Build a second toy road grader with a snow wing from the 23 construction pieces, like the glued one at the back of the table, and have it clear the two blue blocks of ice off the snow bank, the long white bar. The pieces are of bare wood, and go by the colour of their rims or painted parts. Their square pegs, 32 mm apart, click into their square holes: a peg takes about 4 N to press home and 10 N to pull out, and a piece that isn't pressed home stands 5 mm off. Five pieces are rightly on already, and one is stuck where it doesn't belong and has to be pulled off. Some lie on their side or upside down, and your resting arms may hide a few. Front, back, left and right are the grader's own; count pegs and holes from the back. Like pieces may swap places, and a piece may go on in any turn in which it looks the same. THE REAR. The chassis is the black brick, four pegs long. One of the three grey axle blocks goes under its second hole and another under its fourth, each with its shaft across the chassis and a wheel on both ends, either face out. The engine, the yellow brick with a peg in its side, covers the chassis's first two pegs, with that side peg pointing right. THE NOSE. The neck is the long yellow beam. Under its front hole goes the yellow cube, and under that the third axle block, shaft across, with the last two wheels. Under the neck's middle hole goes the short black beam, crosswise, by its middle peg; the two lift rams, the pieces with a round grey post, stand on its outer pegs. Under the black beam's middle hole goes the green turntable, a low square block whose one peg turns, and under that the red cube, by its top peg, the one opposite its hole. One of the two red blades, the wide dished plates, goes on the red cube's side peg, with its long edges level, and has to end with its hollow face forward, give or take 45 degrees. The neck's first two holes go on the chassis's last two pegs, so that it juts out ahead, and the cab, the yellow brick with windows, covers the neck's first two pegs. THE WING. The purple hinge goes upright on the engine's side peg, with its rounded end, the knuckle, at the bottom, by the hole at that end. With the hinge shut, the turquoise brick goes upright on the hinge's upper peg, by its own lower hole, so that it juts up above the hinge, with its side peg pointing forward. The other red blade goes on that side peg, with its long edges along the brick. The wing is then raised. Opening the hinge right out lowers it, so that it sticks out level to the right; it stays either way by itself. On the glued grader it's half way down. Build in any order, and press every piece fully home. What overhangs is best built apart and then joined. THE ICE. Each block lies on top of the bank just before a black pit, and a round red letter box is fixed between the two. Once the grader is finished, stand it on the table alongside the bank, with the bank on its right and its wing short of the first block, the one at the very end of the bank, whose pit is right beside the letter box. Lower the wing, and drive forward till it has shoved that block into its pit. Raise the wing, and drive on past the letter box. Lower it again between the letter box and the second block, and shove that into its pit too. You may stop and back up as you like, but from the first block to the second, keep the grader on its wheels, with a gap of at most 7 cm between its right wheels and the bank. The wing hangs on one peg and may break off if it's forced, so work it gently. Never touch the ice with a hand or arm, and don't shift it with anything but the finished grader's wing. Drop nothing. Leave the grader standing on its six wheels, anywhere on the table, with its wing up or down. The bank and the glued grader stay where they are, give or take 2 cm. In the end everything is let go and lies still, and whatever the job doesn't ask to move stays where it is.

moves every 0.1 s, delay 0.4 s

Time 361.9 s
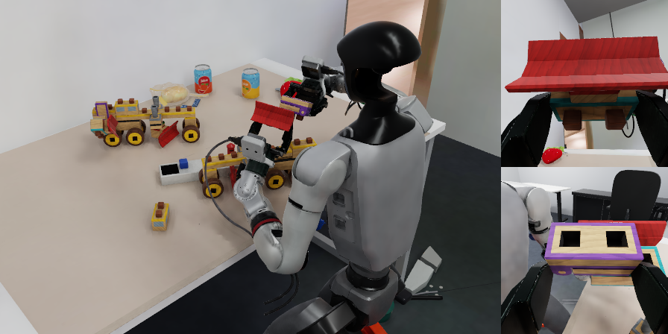C533 R524629504455506411411494545063e588640536 L516632505537430561589507454063e515672436

L498504500
L498504500
L498504500
L498504500
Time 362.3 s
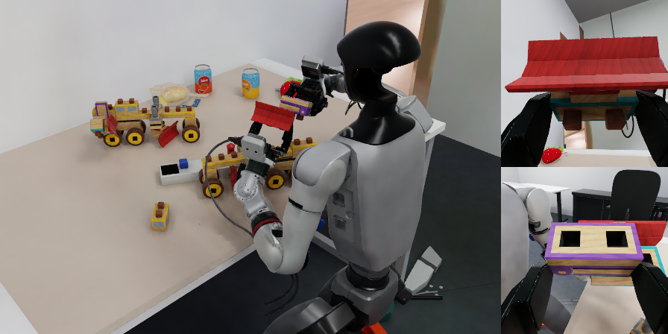C533 R524629504454506411411495545063e588640536 L516631505537430561588506454063e515672435

L498504500
L498503500
L499503501
R500498501 L499502501
R501498500 L499502501
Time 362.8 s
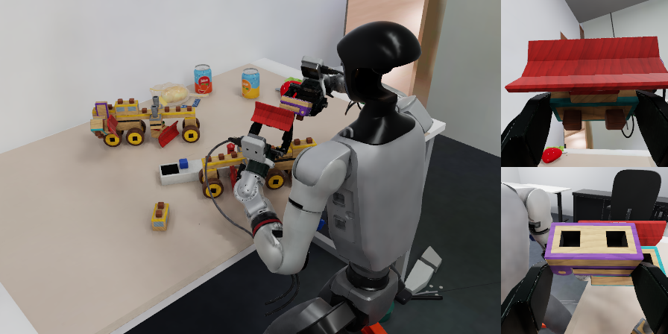C533 R524629504455506411411495545063e588640536 L516632505537430562589506454063e515672435

R501498500 L499502501
R500498500 L499502500
R500498501
R500498501
R501499500501500501515 L499500500
R501500499501500501515 L500499500
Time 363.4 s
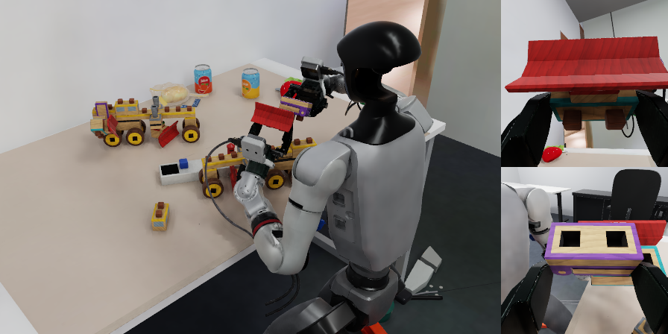C533 R524630504455505411411496545063e588640536 L516632505537430562589506454063e515672435

R500501499501500500511
R500502498 L502498500
R500502498 L502498501
R500502498 L502498501
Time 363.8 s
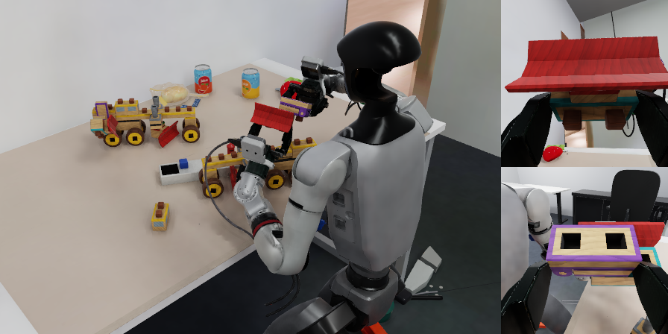C533 R524629504454505411411495546071e588640536 L515632505536431562589506454063e516672435

R501502498 L502498501
R501502498 L501498500
R500502498
hold
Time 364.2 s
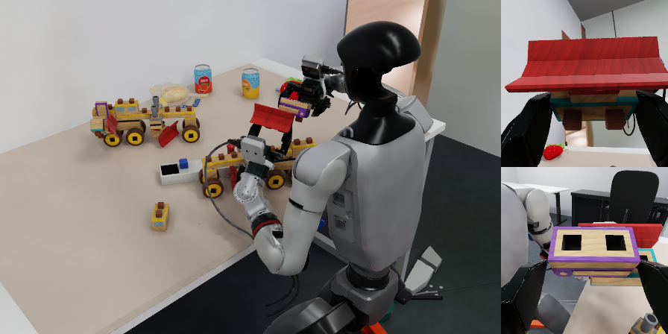C533 R524629505454505412411495546077e588640536 L515633505536431563589505455063e516671435

hold
hold
hold
R501496501493499504500
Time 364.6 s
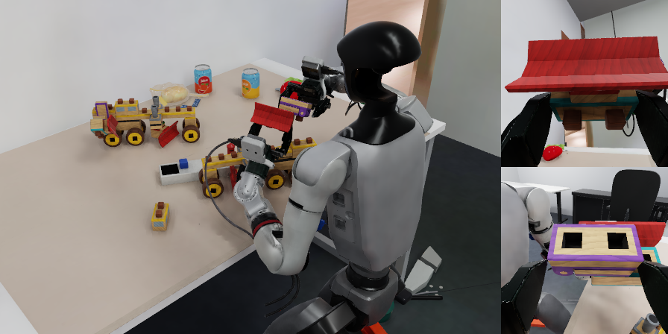C533 R524630504454506411411495545077e588640536 L515632505536431562589505454063e515671435

R501492502486499507500
R501489503479500511500
R501488502476500514500
R500489502475500514500
R500489502476500514500
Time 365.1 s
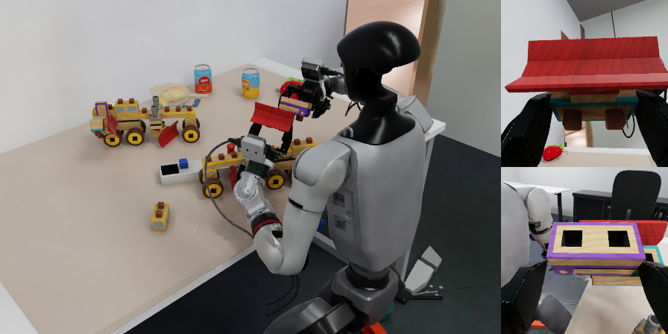C533 R524630504455502411411496545077e588642536 L515632505536431562589506454063e515671435

R500491503479500512500
R500493503481501511500
R501495503484501509500
R501496502486500508500
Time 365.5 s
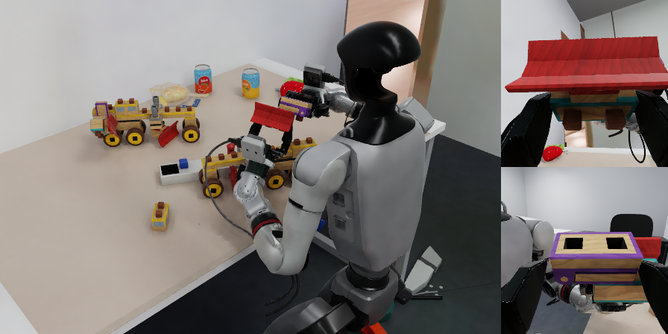C533 R524627504458471414411496545077e587651532 L515632505536431562589506454063e515671435

R501497502490500506500
R501498501492500504500
R501501500495500502500
R500502499497499501500
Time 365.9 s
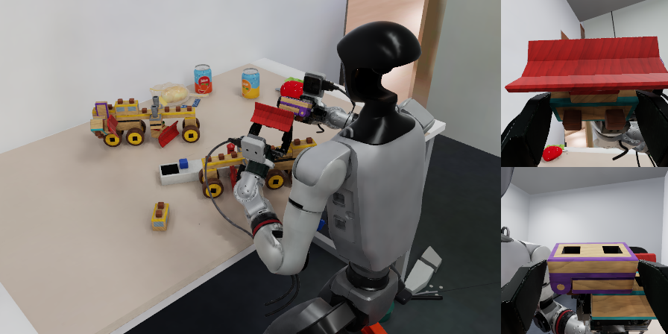C533 R524625504462448423412495547077e585658527 L515632505536431562589506454063e515671435

R500502499
R500502499
hold
hold
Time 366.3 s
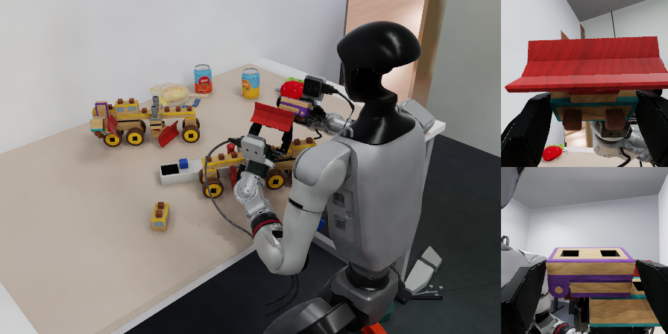C533 R523624504464441428412495547077e584660525 L515632505536431562589506454063e515671435

hold
hold
hold
hold
hold
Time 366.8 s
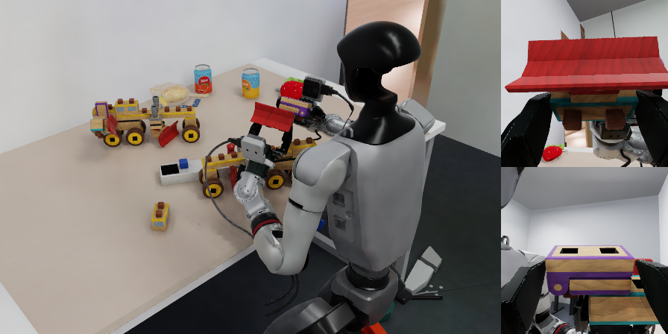C533 R523625504465440428412495547077e583661524 L515632505536431562589506454063e515671435

R501500499500500500473
R502501498500500500473
R501501498500500500484
R501500498501500500487
R500500499501500500487
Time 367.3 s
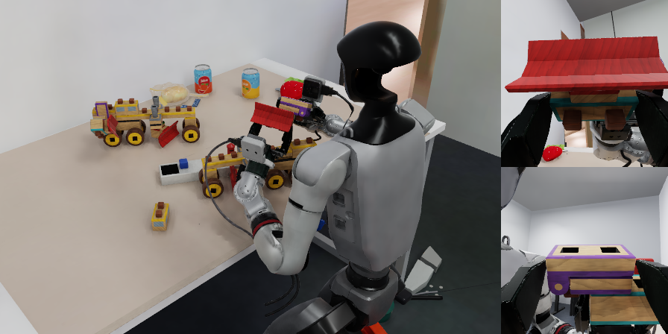C533 R523625504465440428412495547071e584661524 L515632505536431562589506454063e515671435

R500500499501500500487
hold
hold
L500500500501500500516
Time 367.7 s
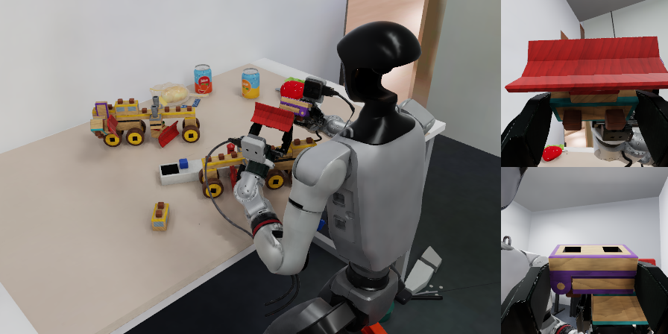C533 R524625504465439428412495547063e584661524 L515632505537431562589506454063e515671435

L500500500501500500516
L500501500500500500512
hold
hold
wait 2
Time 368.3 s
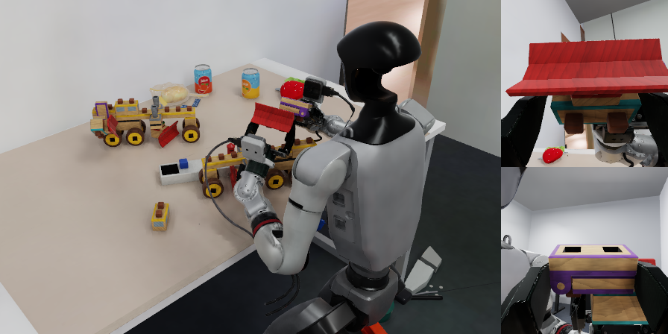C533 R524625504465440428412495547063e584661524 L515632505536430562589506455077e516672435

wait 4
R497502505504505497490 L494511490
R493504510508510495490 L487523480
R488506516513517493490 L473528480497492496500
R485507521517521492490 L465527485493485494500
R483509525521525492490 L460522495488478491500
R482509528523528493490 L458519502485474489500
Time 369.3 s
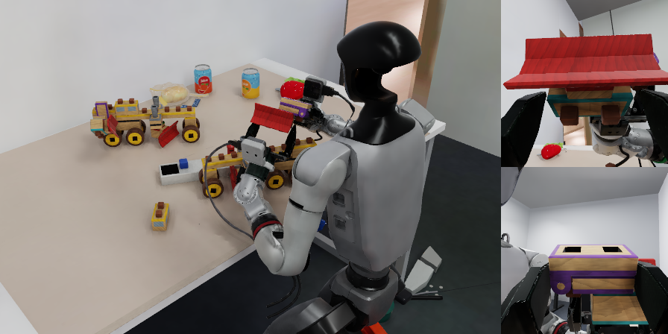C533 R523626505462443427413495549063e585660525 L515635503537431563588506453078e516671433

R482510530526529496490 L459517505484472488500
R482509532528530498490 L461517506483472489500
R483510533530530501490 L462517504482472489500
R484511534532530503490 L463517503481472489500
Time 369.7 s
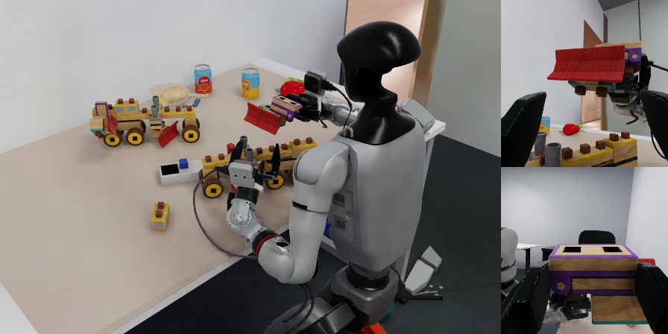C533 R518630512438464430427491568063e589655529 L503645499518437575595492471078e520670427

R487511535536529507490 L465518500481471489500
R490513536539528509490 L466518499481471489500
R497516536543524512490 L469519496481471488500
R503519536546521514490 L470519493481471488500e498500502
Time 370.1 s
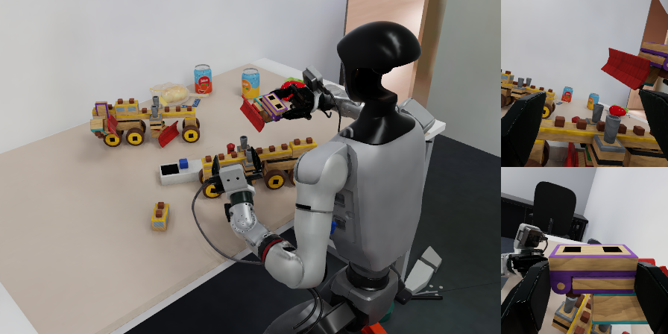C533 R511635522416489448453467582063e593651531 L489652501481455587596474508078e523669423

R516522532548512517490 L473519490481471488500e496502505
R526522527550504519490 L476520489481472488500
R538524519542495514490 L479520486481471488500
R545527511534490508490 L480521484480471487500
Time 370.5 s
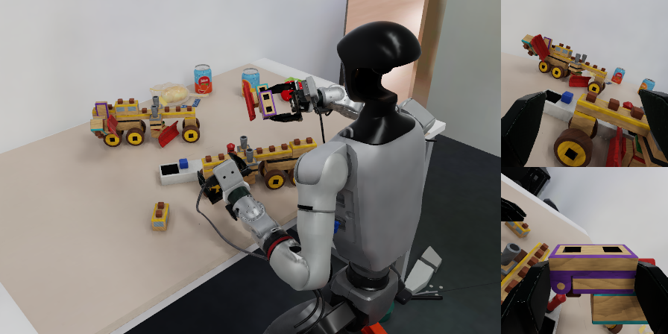C533 R508640534404498473483427566063e594652530 L477660500446482582582467547078e525669423

R545522505522488502490 L482521481479471487500
R542520503513490498490 L484523479479471487500
R532515501505493497490 L486523477481472487500
R525512502502495496490 L488522477481474487500
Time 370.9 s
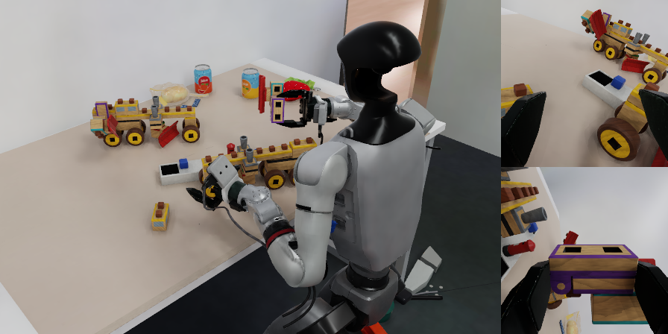C533 R517648543404492474503402517063e594653529 L468667496420509559554471579078e523671427

R513506501500498498490 L490519480484478489500
R506505500 L492516483486482491500
L489514489491489495500
Re505492502 L486511495496495498500
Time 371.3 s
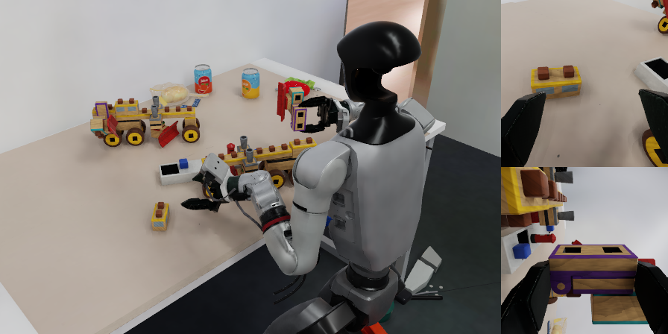C533 R530654544408498462502400501063e594650531 L463673490408532524521486597078e521674438

Re505492502 L490506499
R500497501 L495500501
R499496500 L498497501
R501497502 L498496501
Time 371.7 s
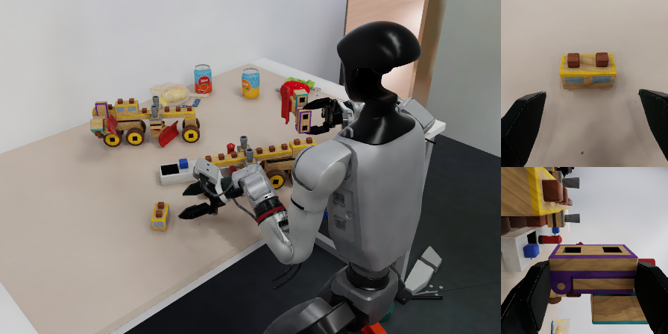C533 R532655543408501460499400500063e595647532 L459679485409542501501500600078e520674446

R501498502 L499497502
L499497502
L499498501
hold
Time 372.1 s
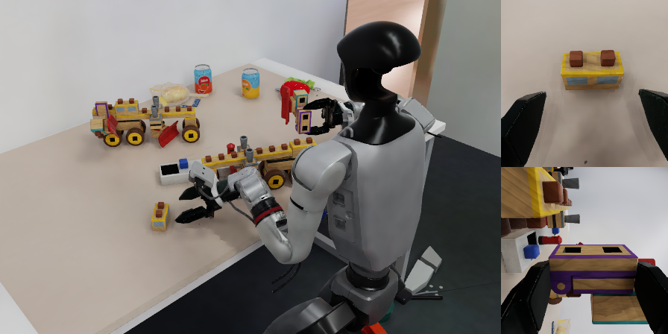C533 R532655543408500460500400501063e596646533 L457681484410543500500500600078e519674445

hold
hold
hold
hold
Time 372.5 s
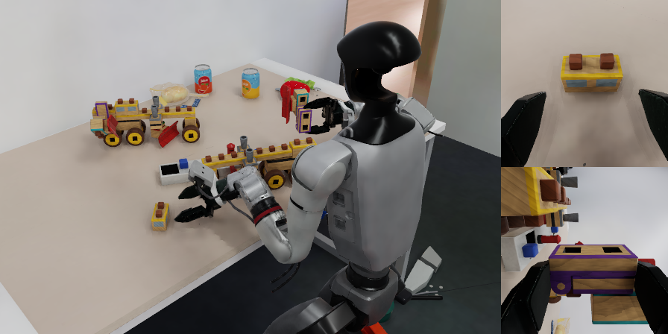C533 R532655544408499461500400501063e596646533 L457680484410543500500500600078e518674446

L490504500
L481509500
L476511499
L478511498
L483508498
L487506497
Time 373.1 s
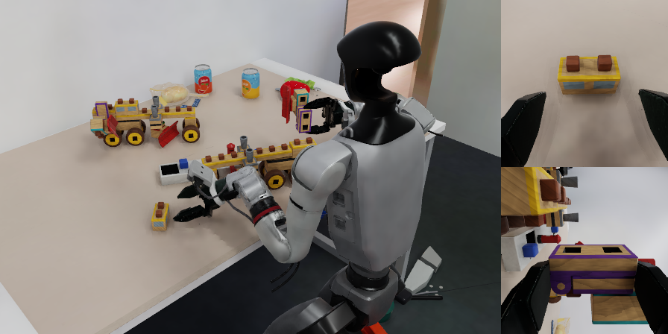C533 R532655544408499461500400501063e596646533 L455681485409542501501499600078e518673446

L492503497
L496500498
L498499498
L498498498
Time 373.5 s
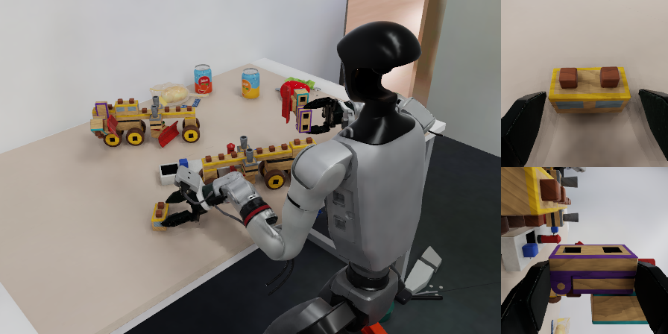C533 R532655544408499461500400501063e596646533 L449684485410543501501500600078e515672447

L498498498
L498499498
hold
hold
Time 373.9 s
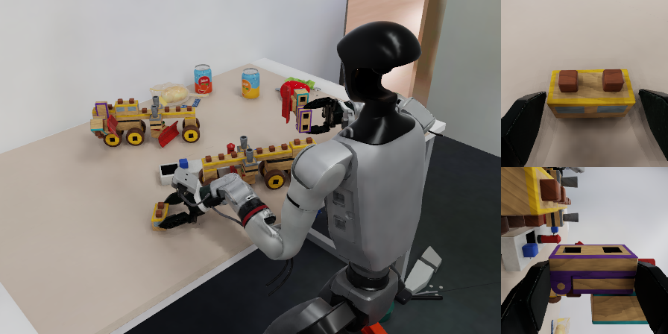C533 R532655544408499461500400501063e596646533 L448685485410543501501500600078e514672447

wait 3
L500500500500500499471
L500500500500500499471
L501500500500500499483
L501501501500500500487
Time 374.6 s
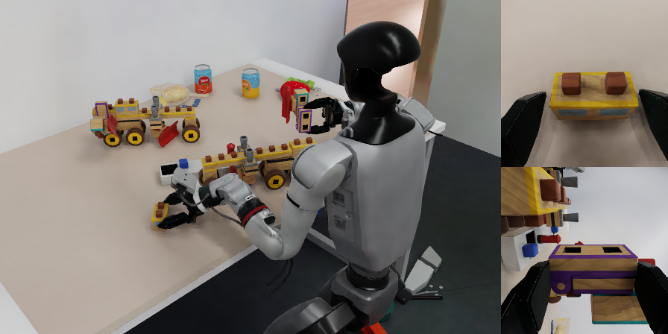C533 R532655544408499461500400501063e596646533 L447685485410543500500500600078e514672447

L501500501500500500487
L501500501500501500487
hold
hold
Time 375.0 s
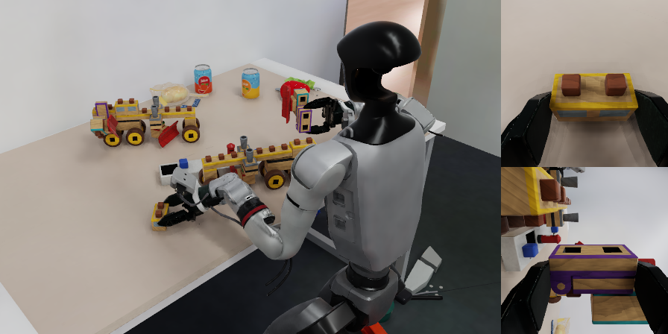C533 R532655544408499461500400501063e596646533 L447684485410543500500500600063e514672447

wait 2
L500489500
L500478500501500501490
L501462502505501504490
L502452504508502506490
L509444514511508509490
L515440522512512511490
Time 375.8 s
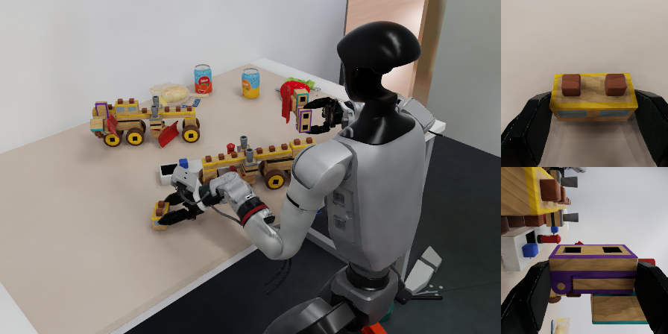C533 R532655544408499461500400501063e596646533 L447683485409542501501500600063e513672447

L523447532511518512490
L528454539509522513490
L536468544506526514490
L541476547504528514490
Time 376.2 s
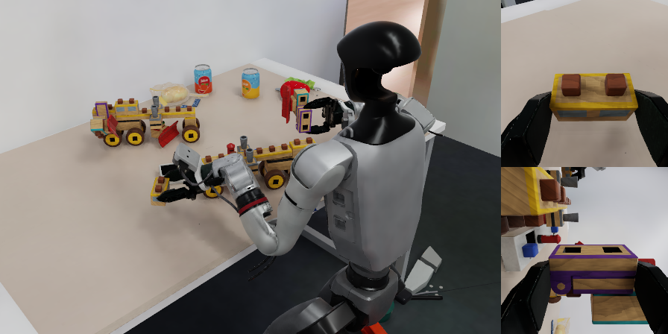C533 R532655544408499461500400501063e596646533 L449666488406534510507491599063e510670448

L547485545502529513490
L549490542499528512490
L555496537496529510490
L558498533494529509490e490494498
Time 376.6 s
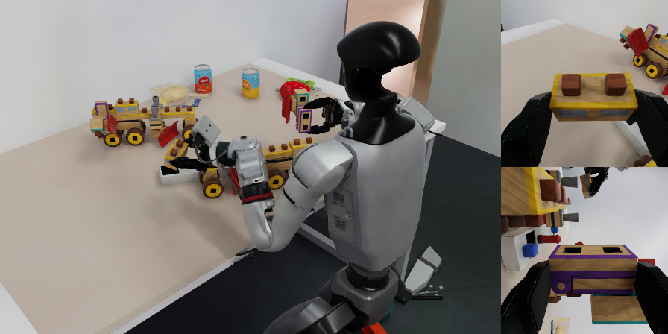C533 R532655544408499461500400501063e596646533 L459651502409517538535484592063e509669450

L559501526491528506490e489493503
L560504522490527503490
L559507517488525500490
L557508514487524499490
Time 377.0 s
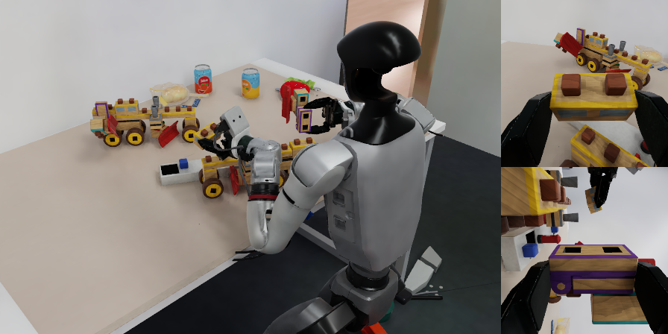C533 R532655544408499461500400501063e596646533 L477648516426507567567493574063e508669448

L554510511485522496490
L551512508483521493490e502492531
L538513505483516490490e497489526
L526516503482512489490
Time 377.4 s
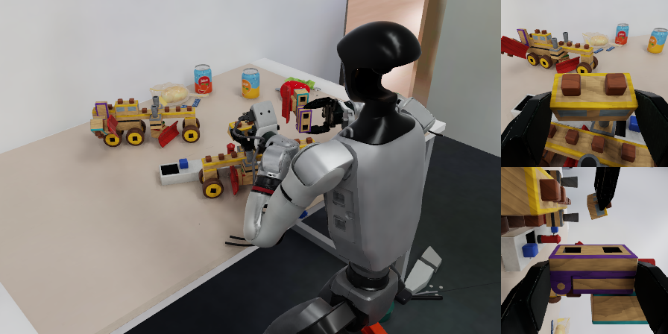C533 R532655544408499461500400501063e596646533 L498648523451513586587503549063e505667452

L514519501486506490490
L507519501491503492490
L501512501496500496490e498501494
L500505502e496499497
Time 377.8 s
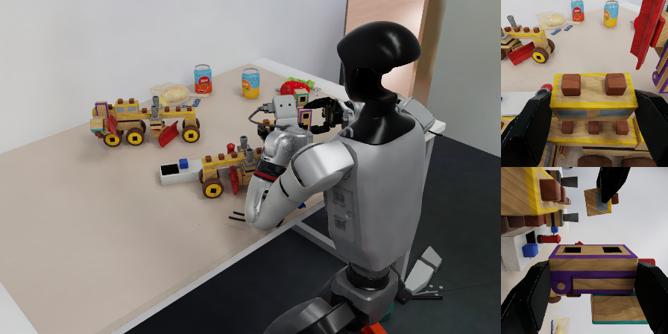C533 R532655544408499461500400501063e596646533 L514650526473531591596504527063e505664462

L498501502
L499499502
L498499502
L498499502
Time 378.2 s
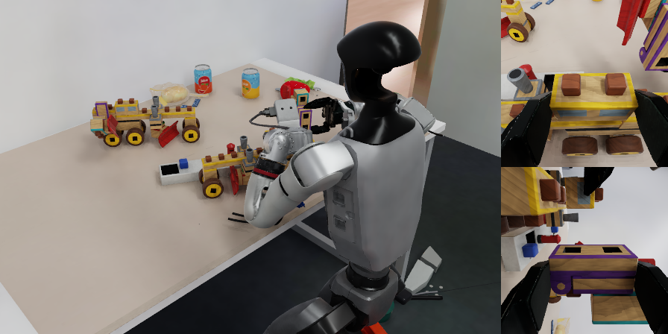C533 R532655544408499461500400501063e596646533 L517656526481542589598500522063e505664462

L498499502
L498499501
hold
hold
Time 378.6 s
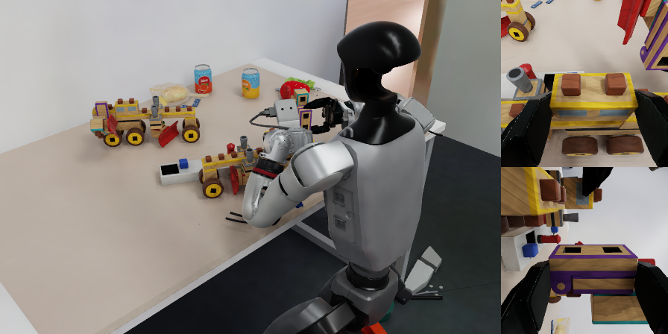C533 R532655544408499461500400501063e596646533 L517656526480542589598499522063e504663462

hold
hold
L501501500500500499490
L501502500
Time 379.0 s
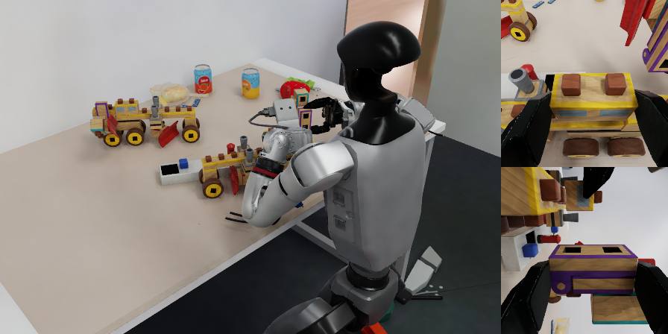C533 R532655544408499461500400501063e596646533 L517656526480542588597499523063e504663462

L501503500
L500504499
L501504499
L501503499
L502503500e496499496
L502503500e496499496
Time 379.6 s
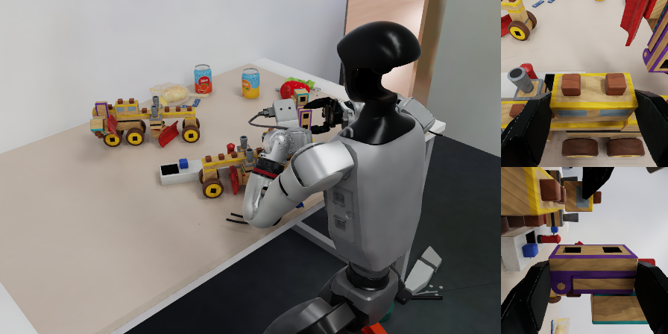C533 R532655544408499461500400501063e596646533 L517656526480542588597498523063e504663462

L502502500
L502502500
L501503499
L501503499
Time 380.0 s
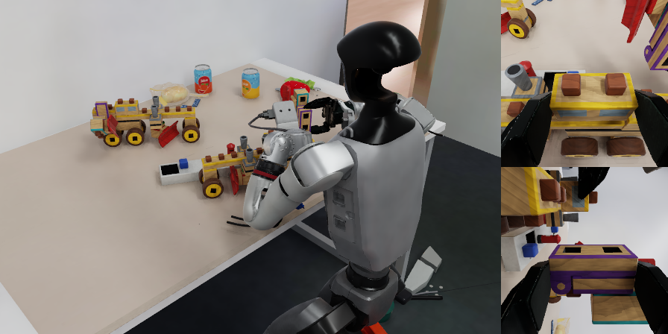C533 R532655544408499461500400501063e596646533 L517657526480542588597498523063e504664461

L501504499
L501505499
L501505499
L500504499
